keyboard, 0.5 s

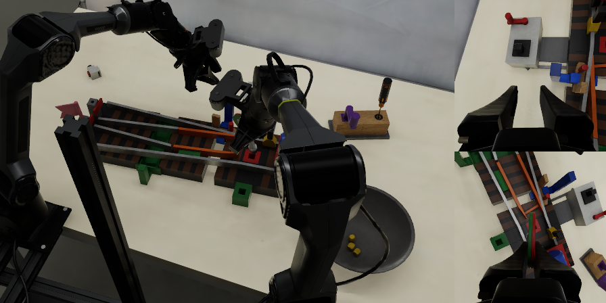R 49 779 683, -12 92 36, 60 -23 77, 6. L -31 826 894, 56 82 13, -11 22 -97, 30. Camera 960, 0 78 63, 100 0 0

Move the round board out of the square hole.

R> f1 s6 q11 l3 x6 L> d47 r4 s26 i10 q3 l4 x1
